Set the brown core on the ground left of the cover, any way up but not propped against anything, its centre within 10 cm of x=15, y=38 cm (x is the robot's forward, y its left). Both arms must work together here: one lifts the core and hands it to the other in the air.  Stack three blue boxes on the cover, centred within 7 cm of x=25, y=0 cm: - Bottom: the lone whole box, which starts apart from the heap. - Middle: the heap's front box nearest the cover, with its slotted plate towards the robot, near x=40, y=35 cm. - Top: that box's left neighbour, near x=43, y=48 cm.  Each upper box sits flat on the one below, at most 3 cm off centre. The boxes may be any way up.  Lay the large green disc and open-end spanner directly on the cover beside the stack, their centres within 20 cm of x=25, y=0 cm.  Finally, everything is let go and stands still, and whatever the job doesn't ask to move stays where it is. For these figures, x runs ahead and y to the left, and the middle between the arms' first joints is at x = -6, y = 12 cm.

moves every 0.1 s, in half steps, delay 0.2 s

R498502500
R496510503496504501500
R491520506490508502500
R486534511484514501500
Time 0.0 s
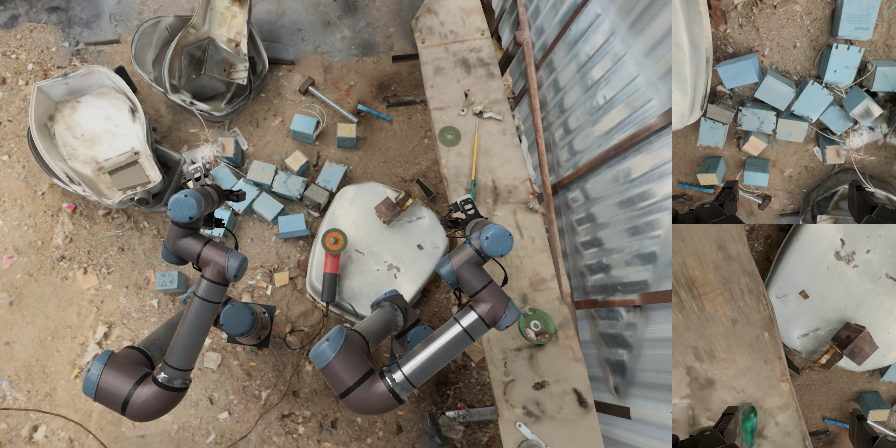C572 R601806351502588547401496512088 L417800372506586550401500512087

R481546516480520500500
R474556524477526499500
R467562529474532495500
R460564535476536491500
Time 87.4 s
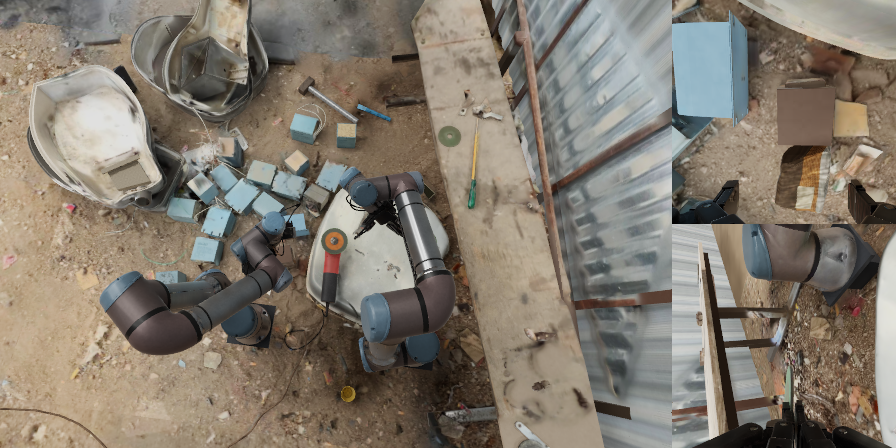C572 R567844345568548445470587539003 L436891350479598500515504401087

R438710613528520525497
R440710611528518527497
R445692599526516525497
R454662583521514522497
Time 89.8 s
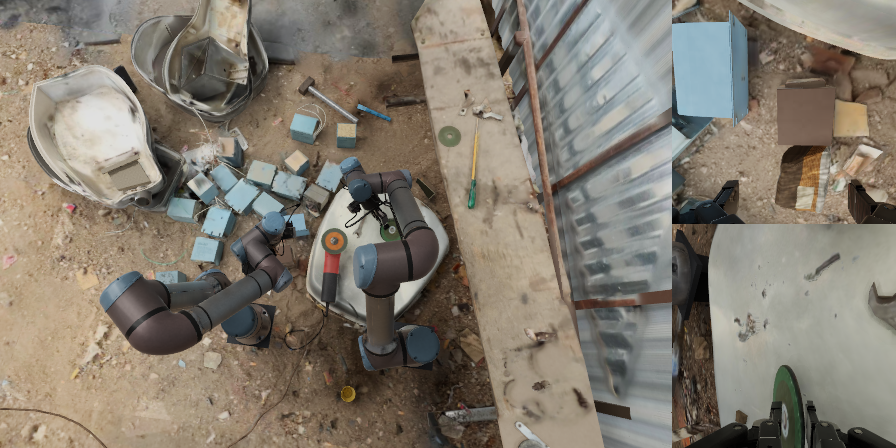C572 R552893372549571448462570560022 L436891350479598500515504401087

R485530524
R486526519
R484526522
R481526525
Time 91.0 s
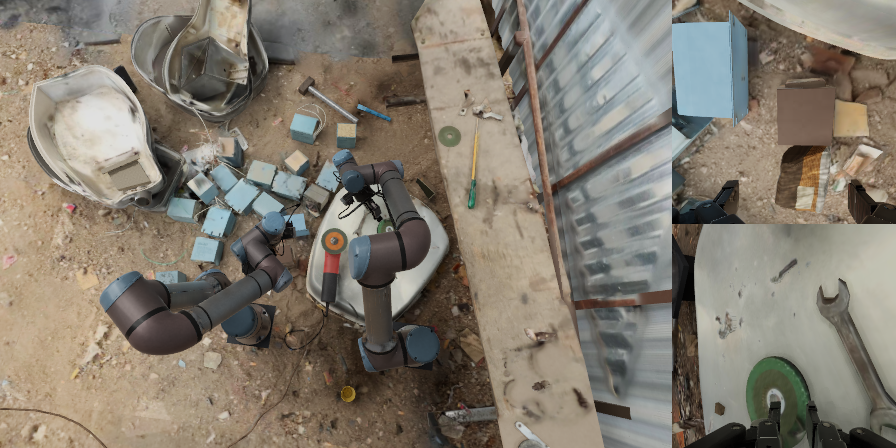C572 R546894381549570448461570560023 L436891350479598500515504401087

R538362488518498519516
R549366479521498522509
R556364476524498526516
R564352472529498529509
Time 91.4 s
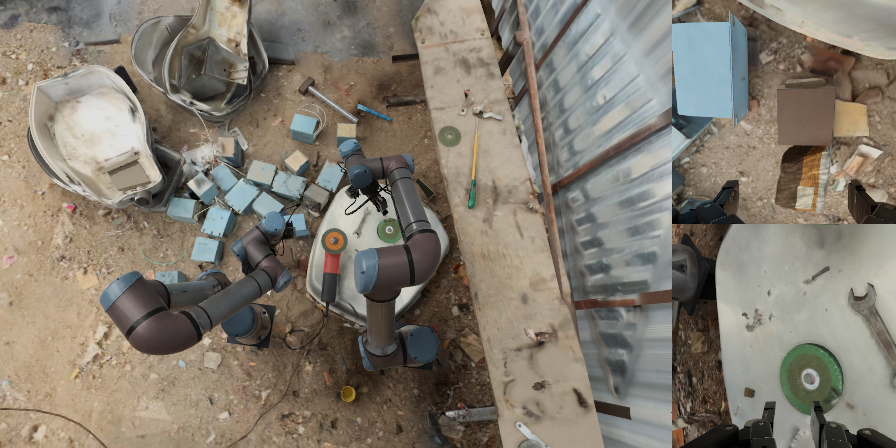C572 R549874381544577454457563564035 L436891350479598500515504401087

R571340471531498530516
R556376476525498523516
R558372474525498523509
R560368473526498525516
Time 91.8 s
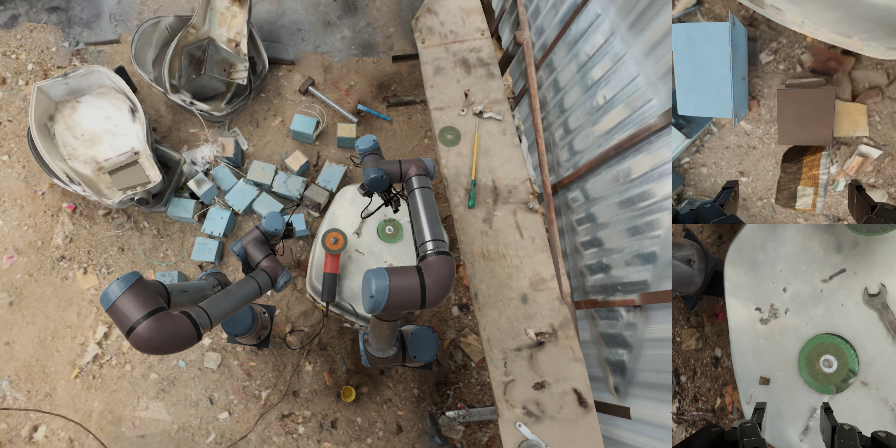C572 R558855378533587464449548571048 L436891350479598500515504401087

R566354472529498529509
R571340469531498530517
R554376474525498523516
R556370474525498523509
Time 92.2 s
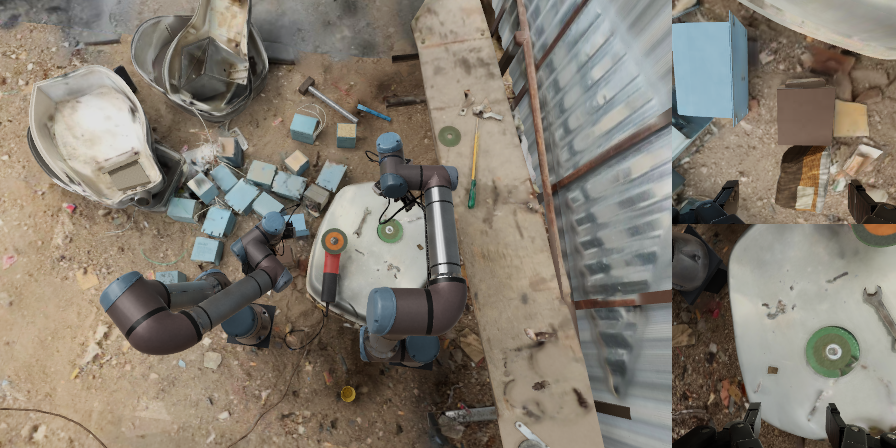C572 R564841376525593473445537575059 L436891350479598500515504401087

R558364474526498525516
R566350472529498529508
R571338471531496530516
R554372476525498523516
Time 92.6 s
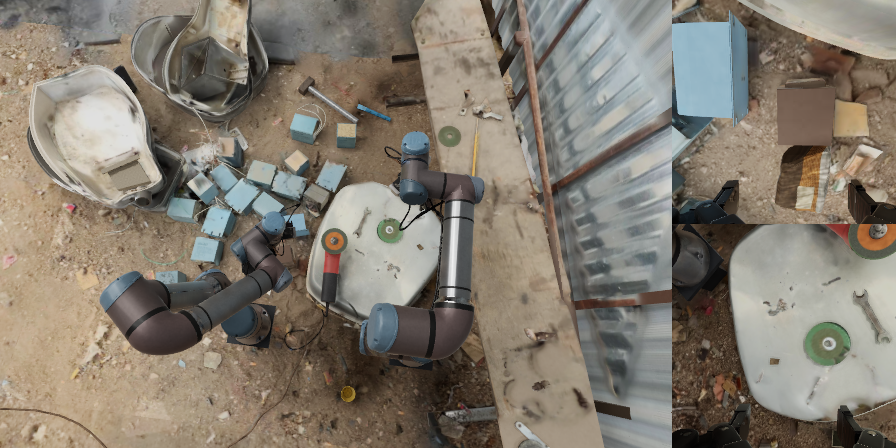C572 R571825373515598484441522578072 L436891350479598500515504401087

R556370476525498523509
R539406482520498516508
R526434486513498512500
R514460491508498507500
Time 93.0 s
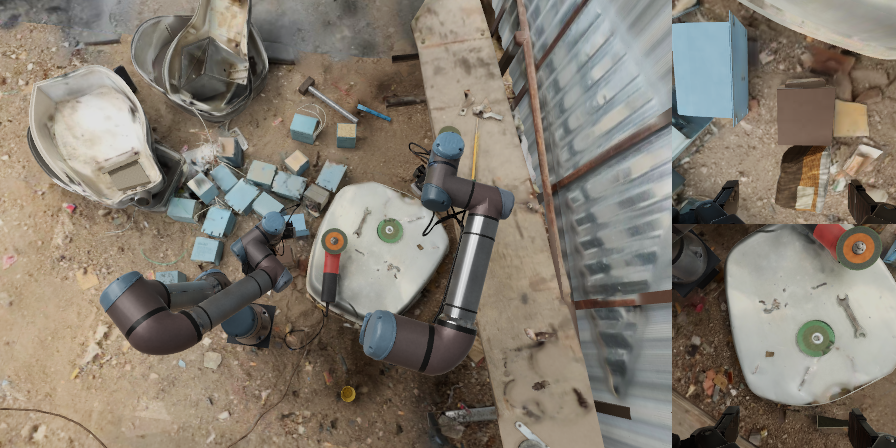C572 R579808370504600495439506579088 L436891350479598500515504401087

R507480492
R503490495
R501494496
R500498498
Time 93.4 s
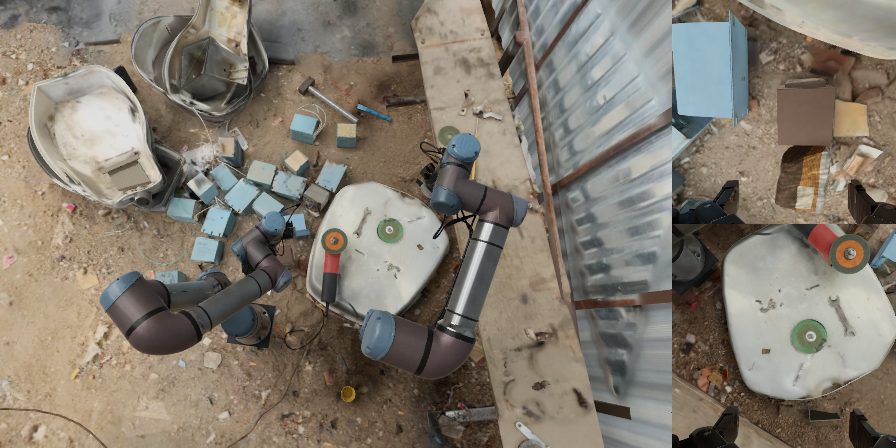C572 R581802369500600499438501579088 L436891350479598500515504401087

hold
hold
hold
hold
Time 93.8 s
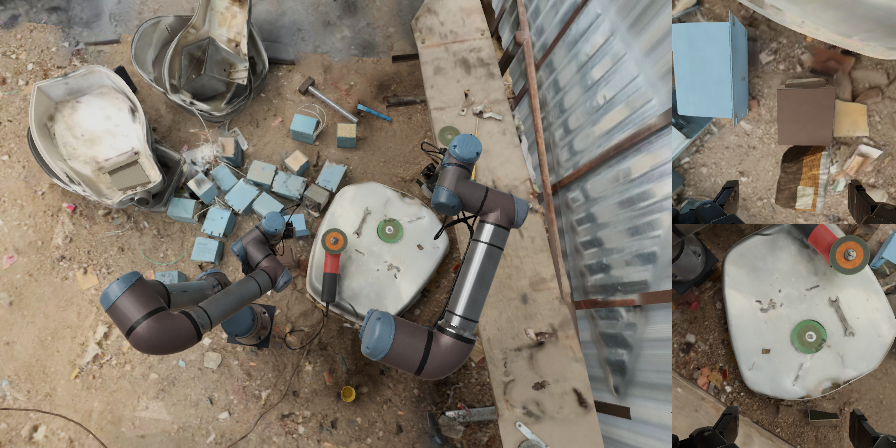C572 R581802369500600499438500579088 L436891350479598500515504401087

L498500500
L489502504
L474504512497500496500
L453506520495500497500
L430510525493500495500
L409512532492502493500
L389514534492502491500
L366516532491502488500
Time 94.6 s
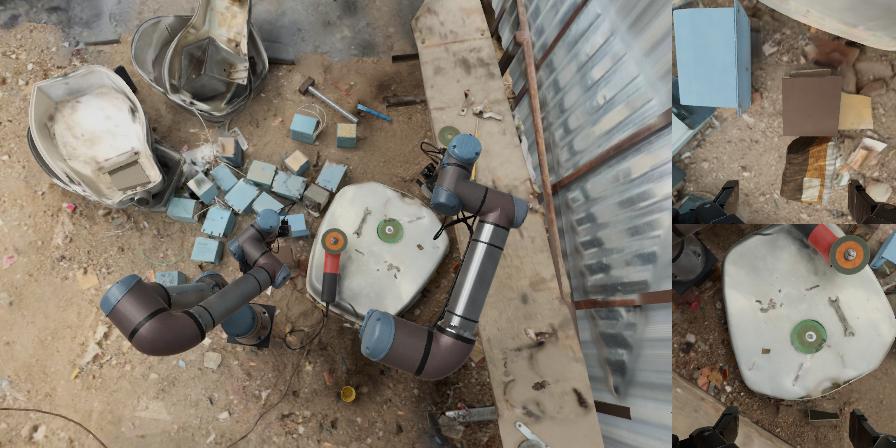C572 R581802369500600499438501579088 L431892352480598499515502401087

L347518528491502488500
L326520520491502486500
L309522507493504485500
L296524494495504485500
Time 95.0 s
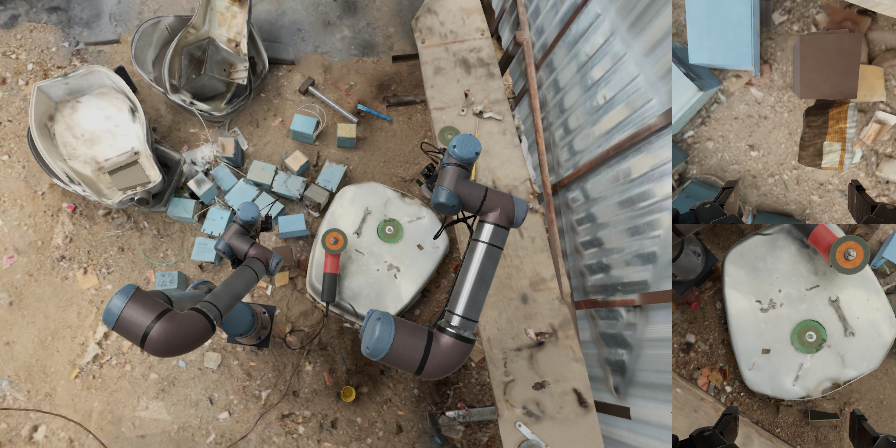C572 R581802369500600499438501579088 L416893356484599495514497401087

L285526478497504484500
L279528459501504484500
L277530439503504485500
L281530420505504485500
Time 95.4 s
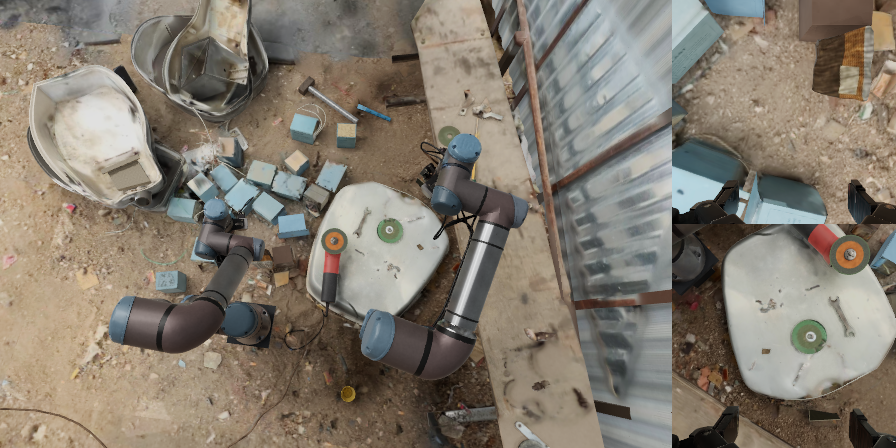C572 R581802369500600499438501579088 L392896356490599492513494401087

L288530404505504487500
L299530389508504488500
L315530378509504492500
L332528374509504494500
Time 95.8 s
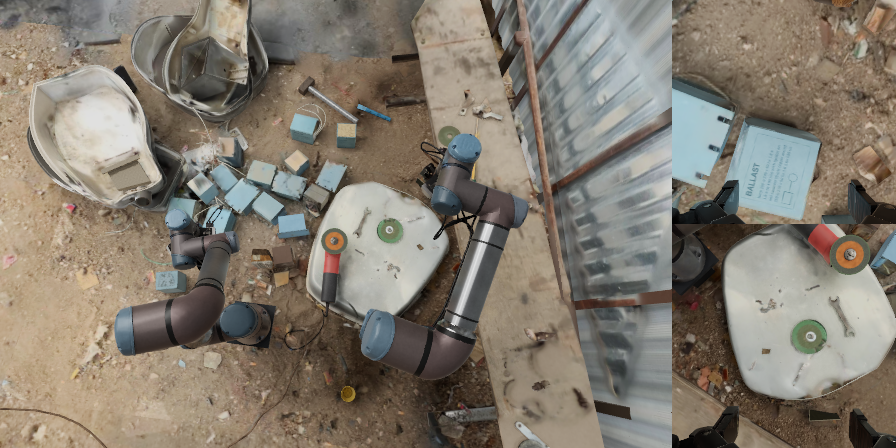C572 R581802369500600499438501579088 L362900346497600494510494401087

L353526374507504496500
L374522379507504496500
L397520391506502499500
L421516408506502499500
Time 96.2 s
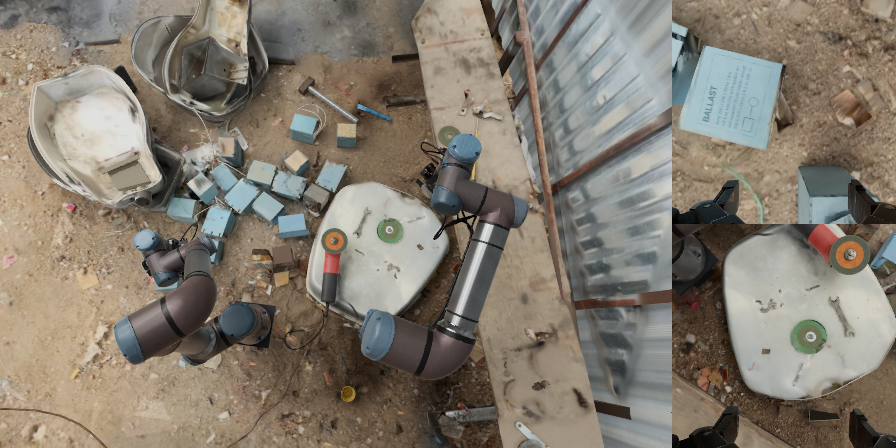C572 R581802369500600499438501579088 L345903333499600497509497400087

L445512432
L464508456
L481504475
L489502488
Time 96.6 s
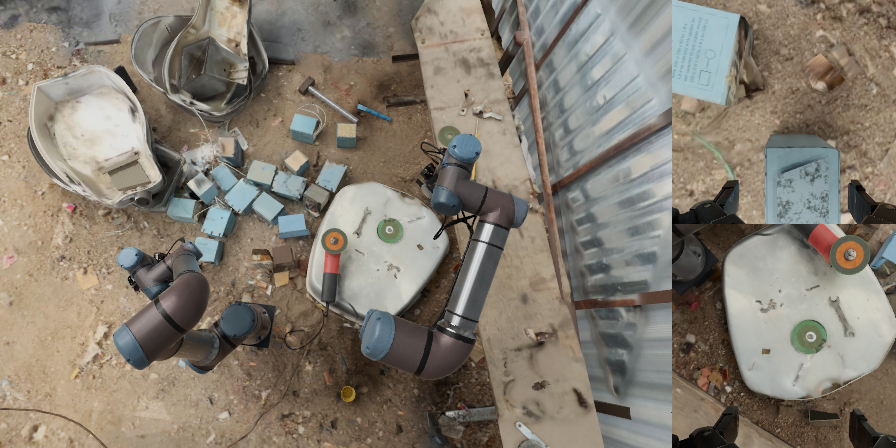C572 R581802369500600499438501579088 L334905321500600499508499400087

L495500495
hold
hold
hold
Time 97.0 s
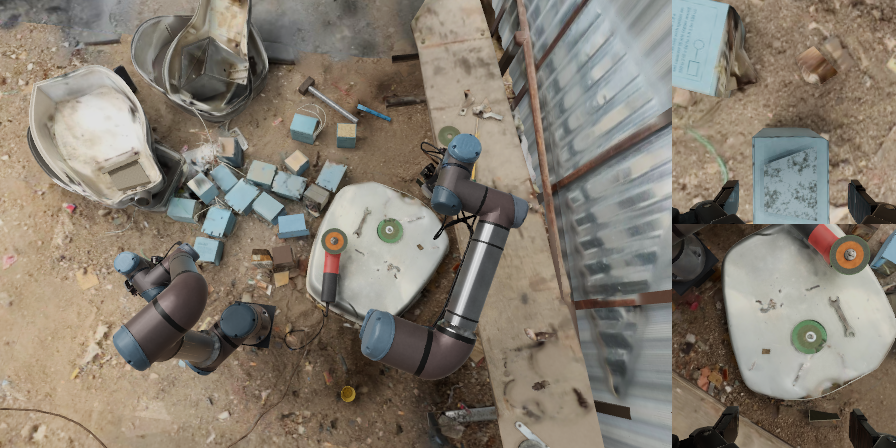C572 R581802369500600499438501579088 L333906319500600500508500400087

hold
L498526502
L497576505500498500500
L498600502
L500590500
L502564498
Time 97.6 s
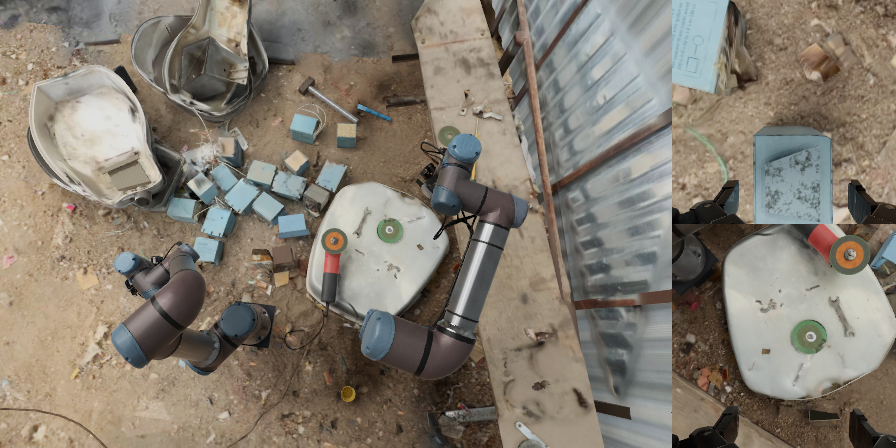C572 R581802369500600499438501579088 L332909320500600500508500400087

L504536497
L504518497
L504508497
L504504499
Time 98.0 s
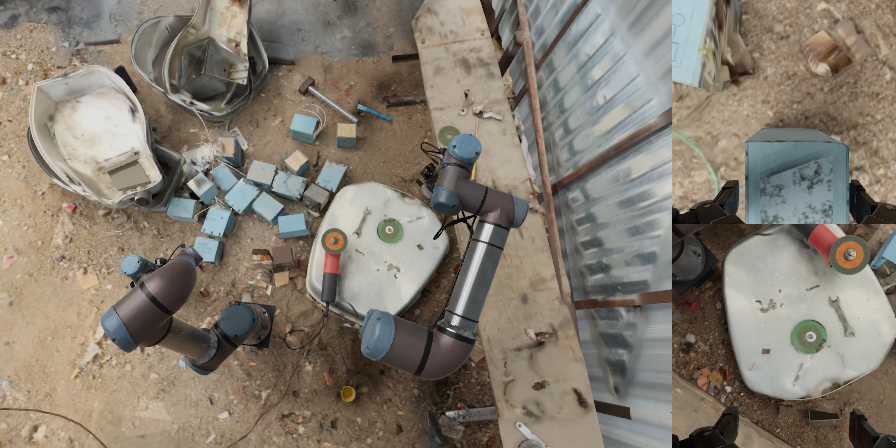C572 R581802369500600499438501579088 L332918320500600500509500400087

L502502500
hold
hold
hold
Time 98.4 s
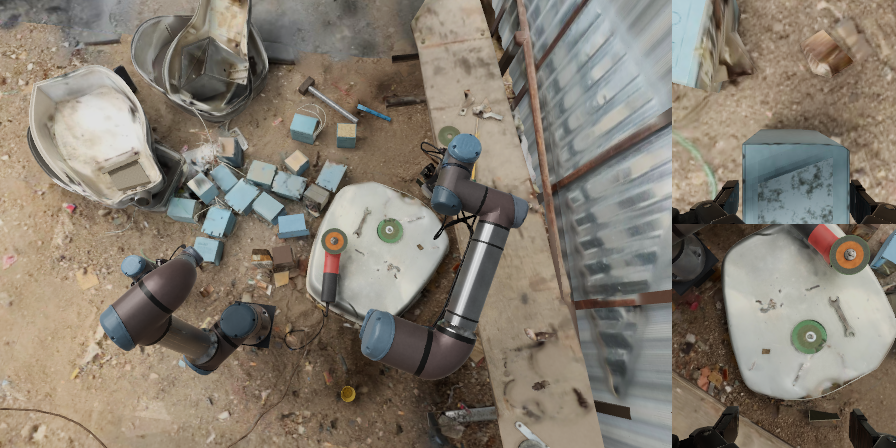C572 R581802369500600499438501579088 L332918319500600500509500400087

hold
L500500500500500500460
L500500500500500500460
L500500500500500500460
hold
L500500500500500500460
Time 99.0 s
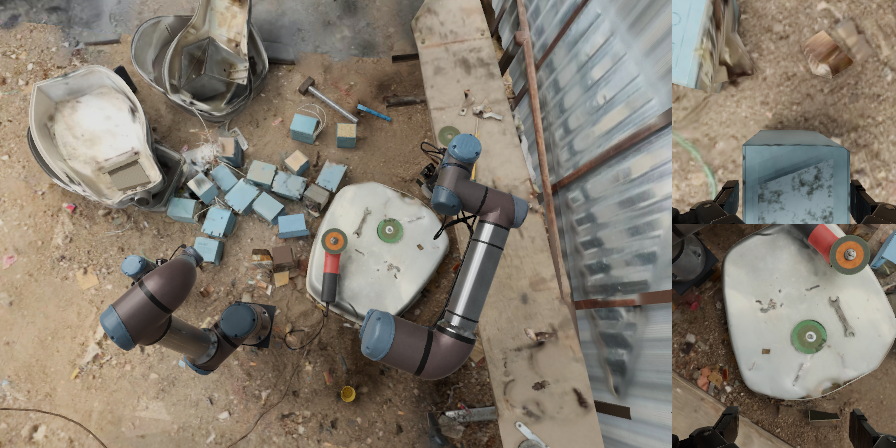C572 R581802369500600499438501579088 L332918319500600500509500400081

L500500500500500500460
L500500500500500500460
hold
hold
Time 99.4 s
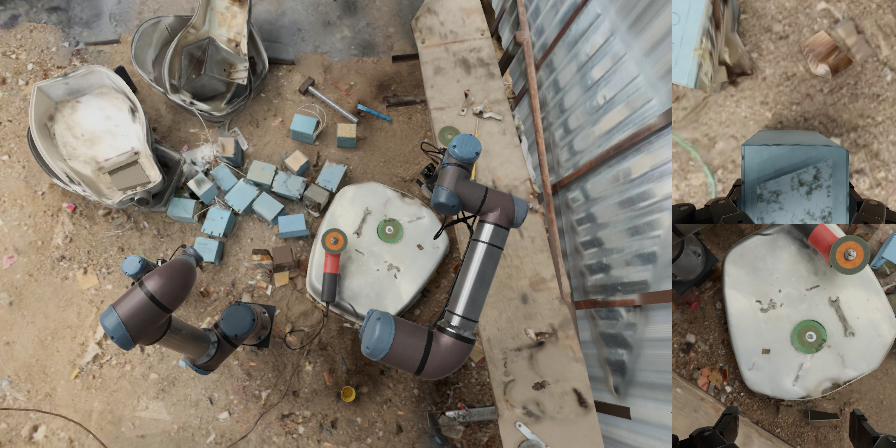C572 R581802369500600499438501579088 L332918319500600500509500400074

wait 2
L500494500
L500488500
L500472500
L498456502
L496432503
L496412503
L496378503
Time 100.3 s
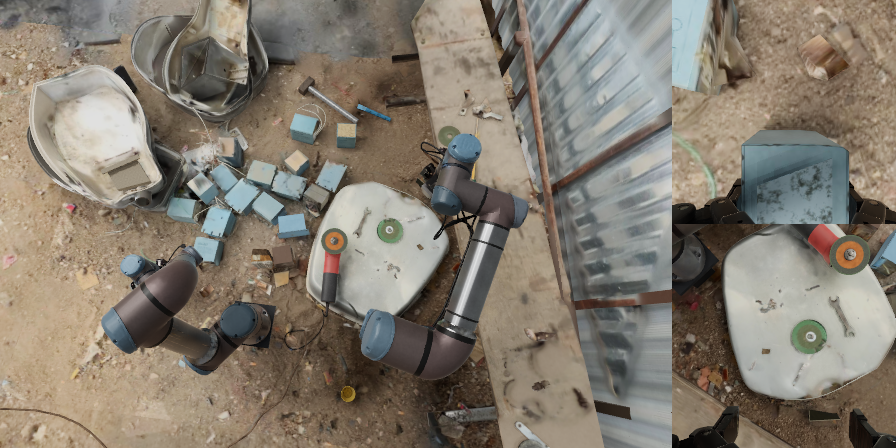C572 R581802369500600499438501579088 L333916319500600499509499400074

L496348503
L510328510
L526316515
L526356515
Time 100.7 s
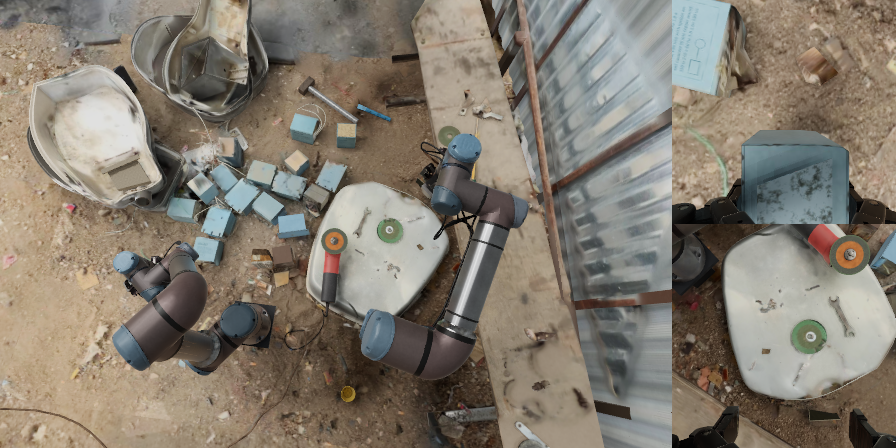C572 R581802369500600499438501579088 L332901319500600499509499400074

L544360523
L558362531
L573350538
L583340544
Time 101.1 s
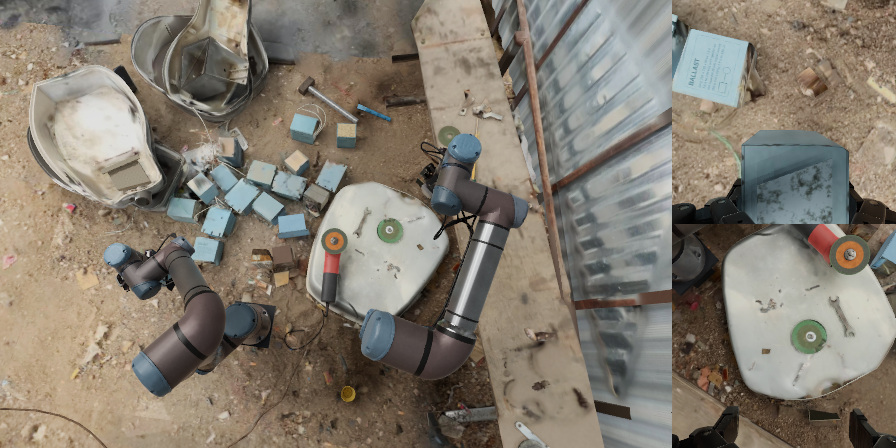C572 R581802369500600499438501579088 L336885321500600499509499400074

L567374535
L571370536
L573368536
L557394529
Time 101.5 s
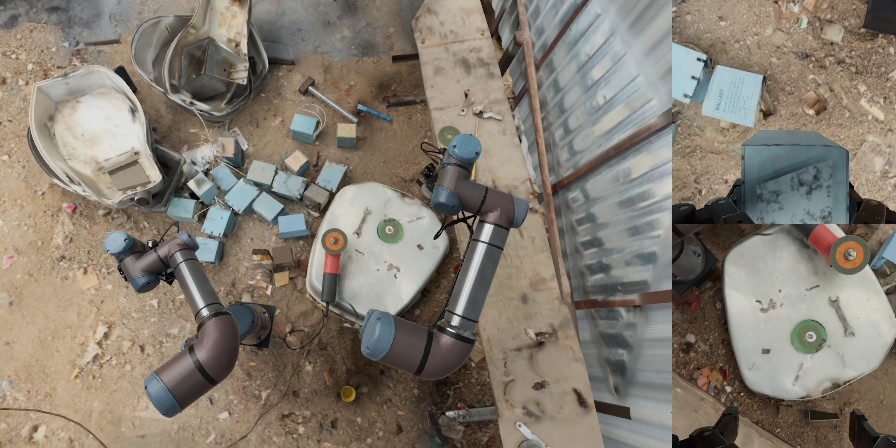C572 R581802369500600499438501579088 L345868326500600499509499400074

L541422522
L523452512
L512474508
L505486505
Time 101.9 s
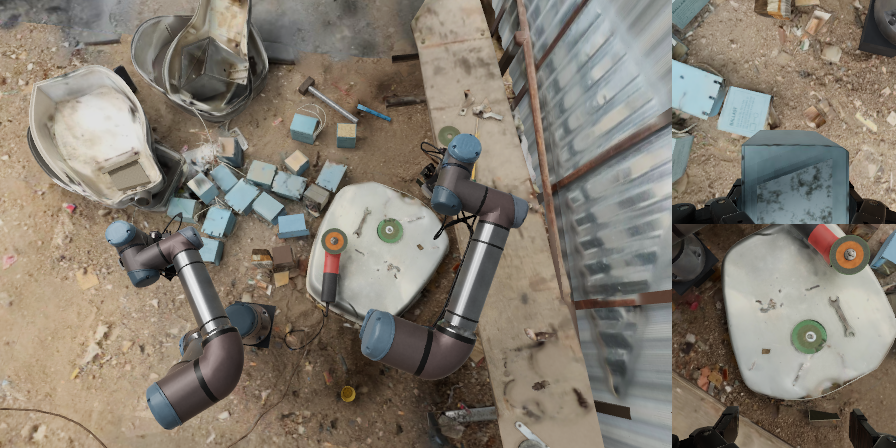C572 R581802369500600499438501579088 L352855329500600499509499400074

L501490504
L498494502
L498496502
hold
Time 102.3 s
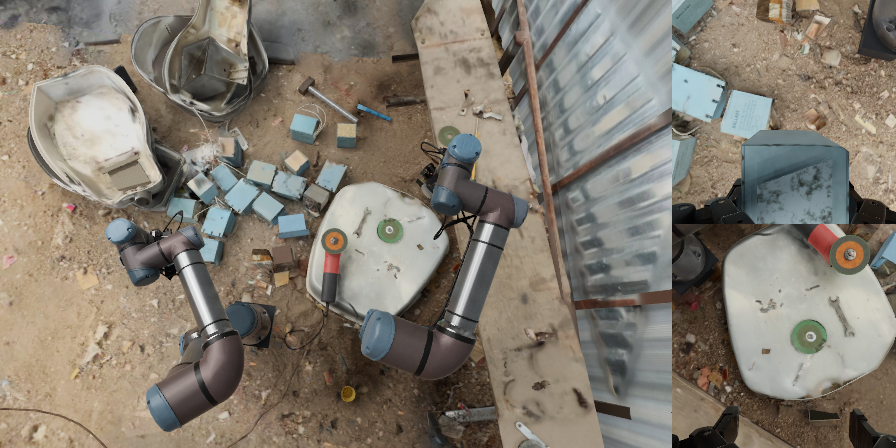C572 R581802369500600499438501579088 L353853330500600499509499400074

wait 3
L501502504
L508502519500502500490
L520502539500506500490
L537500568500512500490
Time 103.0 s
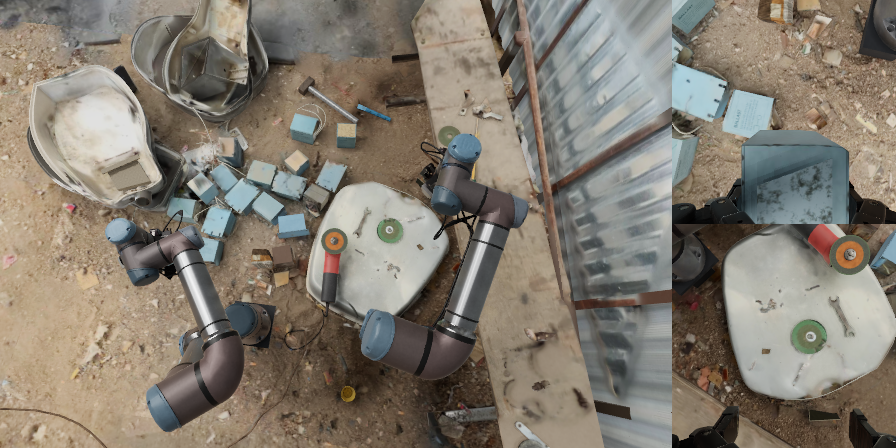C572 R581802369500600499438501579088 L353852330500600500509500400074

L557500596500518502490
L581498622500522502490
L608500645500528502490
L636500661500532502490
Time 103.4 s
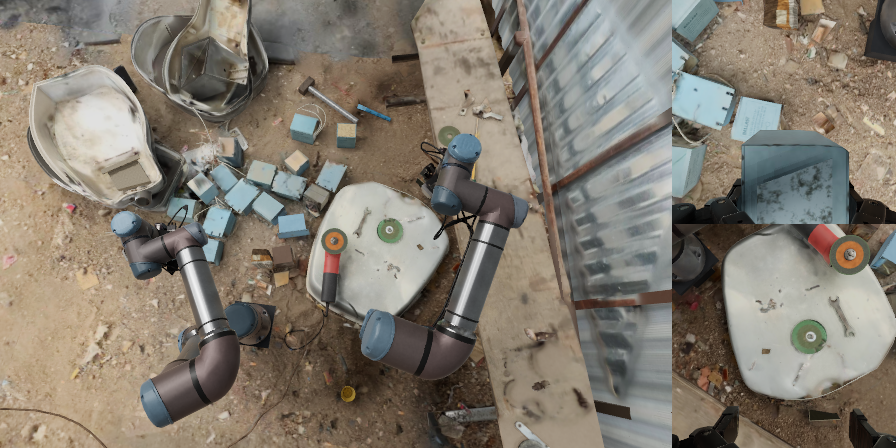C572 R581802369500600499438501579088 L358853339500600500503500400074

L669500671502536502490
L702500674502540502490
L665500633502532502490
L692502627502534502490
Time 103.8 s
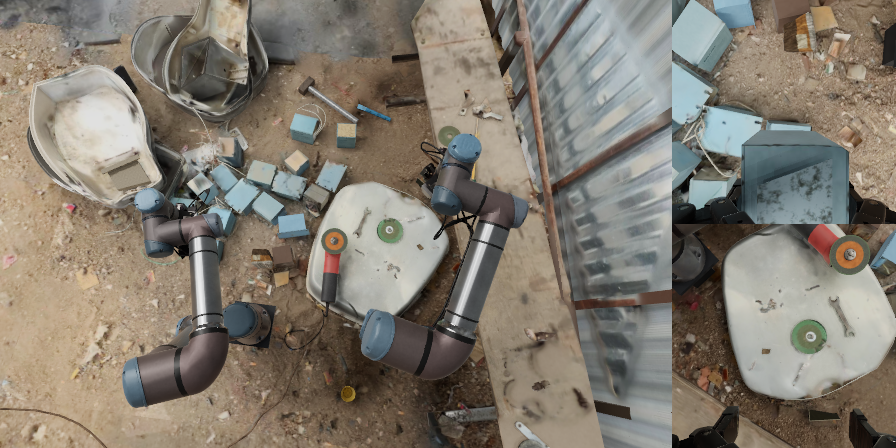C572 R581802369500600499438501579088 L375852359499600501490500401074

L721504619502536502490
L683504590502528502490
L723504586502534502490
L757506573502536502490
